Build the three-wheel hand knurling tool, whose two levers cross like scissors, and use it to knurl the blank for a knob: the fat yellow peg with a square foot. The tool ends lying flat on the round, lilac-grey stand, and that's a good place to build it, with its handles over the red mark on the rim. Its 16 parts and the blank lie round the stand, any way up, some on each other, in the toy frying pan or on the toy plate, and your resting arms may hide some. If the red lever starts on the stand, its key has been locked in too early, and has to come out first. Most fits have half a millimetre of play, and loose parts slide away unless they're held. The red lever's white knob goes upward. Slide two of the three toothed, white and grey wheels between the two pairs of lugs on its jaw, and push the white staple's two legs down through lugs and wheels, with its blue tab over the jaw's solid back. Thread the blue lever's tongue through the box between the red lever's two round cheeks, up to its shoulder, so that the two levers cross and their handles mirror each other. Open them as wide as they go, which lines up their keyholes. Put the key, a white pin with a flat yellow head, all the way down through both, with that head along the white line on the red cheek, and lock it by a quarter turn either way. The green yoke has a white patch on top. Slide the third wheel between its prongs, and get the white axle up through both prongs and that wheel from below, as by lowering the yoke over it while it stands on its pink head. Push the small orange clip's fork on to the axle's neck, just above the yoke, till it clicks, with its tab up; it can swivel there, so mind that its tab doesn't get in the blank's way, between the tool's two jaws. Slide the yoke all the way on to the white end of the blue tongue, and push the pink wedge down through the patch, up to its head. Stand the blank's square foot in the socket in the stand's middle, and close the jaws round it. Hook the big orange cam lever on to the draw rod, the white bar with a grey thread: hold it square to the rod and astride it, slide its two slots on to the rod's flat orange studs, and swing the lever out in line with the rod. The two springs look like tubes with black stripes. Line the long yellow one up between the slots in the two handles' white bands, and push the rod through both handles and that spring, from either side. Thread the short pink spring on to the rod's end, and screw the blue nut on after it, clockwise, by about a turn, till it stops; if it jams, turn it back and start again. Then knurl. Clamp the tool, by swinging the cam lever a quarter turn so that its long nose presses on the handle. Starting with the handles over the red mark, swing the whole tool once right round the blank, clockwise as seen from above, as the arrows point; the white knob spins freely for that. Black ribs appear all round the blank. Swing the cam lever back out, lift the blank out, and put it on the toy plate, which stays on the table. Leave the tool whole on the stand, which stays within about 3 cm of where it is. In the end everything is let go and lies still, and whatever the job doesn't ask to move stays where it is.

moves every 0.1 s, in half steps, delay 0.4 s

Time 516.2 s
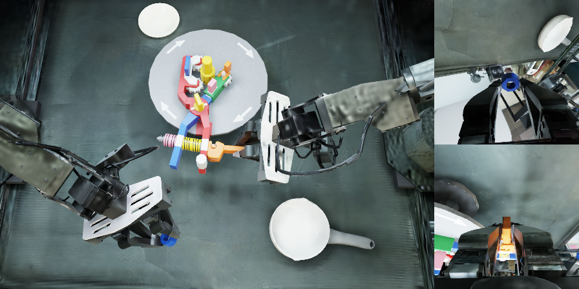C571 R506663305449586505508499600010 L477658266559576473580449533025

L457490568493506445490
L458494570494504446490
L465502572495498454490
L469508574494492459490
L480520579491486469490
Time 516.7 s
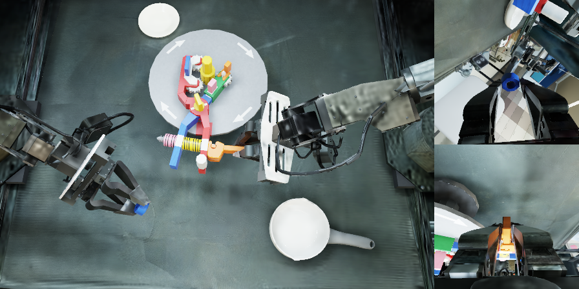C571 R506663305449586505508499600010 L467650279584537460550419531025

L487528585491482474490
L500542583489480483490
L511546580489480489490
L516548563491484494490
L523546553492486499490
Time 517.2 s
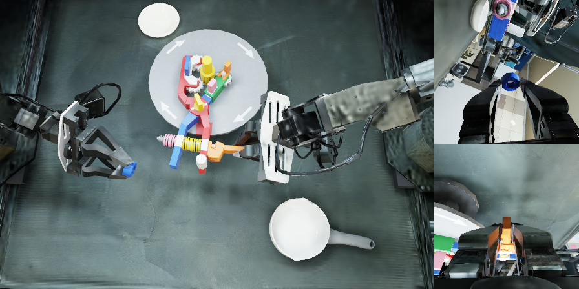C571 R506663305449586505508499600010 L463650295593506465520409537025

L521538537496492501490
L517532529
L507522520
L500512513
L495508504
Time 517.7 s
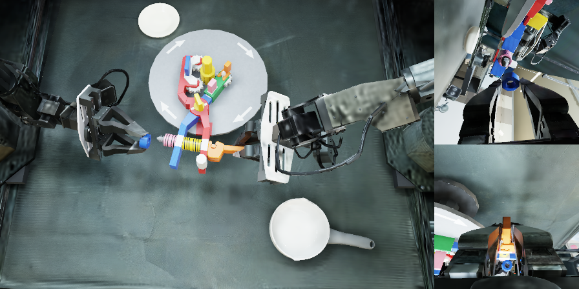C571 R506663305449586505508499600010 L468658308597499475510411545025

L495508504
L495508504
L492506503
L494506502
L496504501
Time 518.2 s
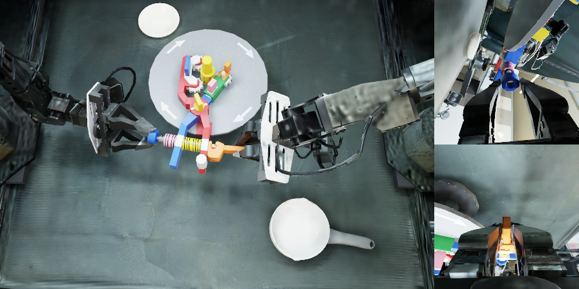C571 R506663305449586505508499600010 L470660310597499475510411545025

L496504501
L496504501
L497502502
hold
hold
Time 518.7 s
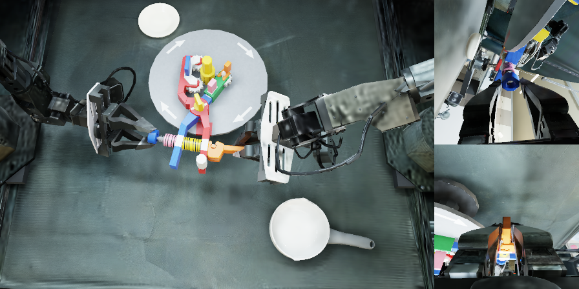C571 R506663305449586505508499600010 L470660310597498475510411544025

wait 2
L500496497
L502494493500498500490
L507494492
L510494490
L510496493
L514494495
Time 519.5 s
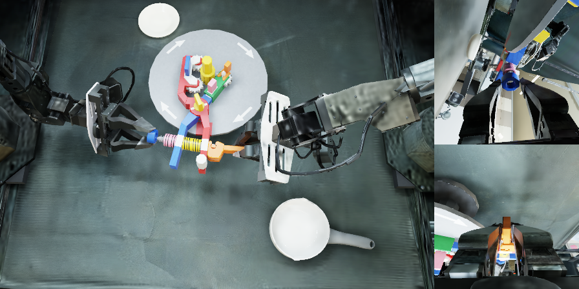C571 R506663305449586505508499600010 L469661311597499477510411545025

L517494492
L517492492
L514492495
L512494496
L509494496
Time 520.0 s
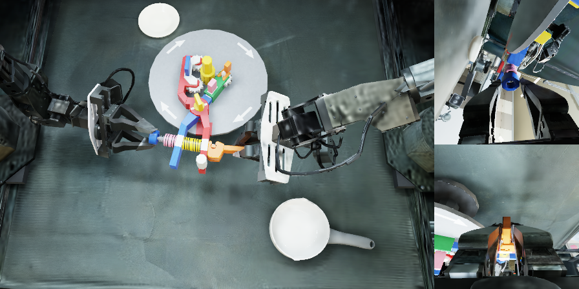C571 R506663305449586505508499600010 L471661310597501478511411544025

L509494498
L508492497
L508492497
L508494497
L506496498
L506496501
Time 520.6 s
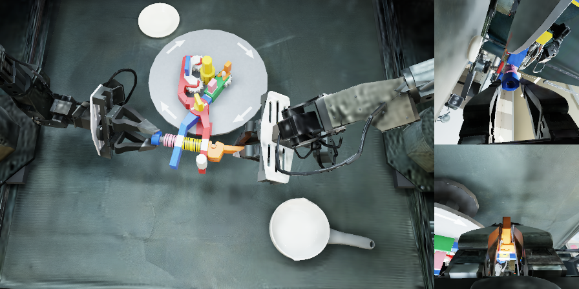C571 R506663305450586505508499600010 L471661310597501477511411545025

R497498502 L506494498
L506494498
R497498502 L506494501
R497498502 L504494499
L506494498
R497498502 L504494499
R497498502 L504494499
R497498502 L506492498527498492507
R497498502 L505490496554498489500
L506490495582498482500
R495496504 L505494496597500481500
R496496505 L503496500603500479500
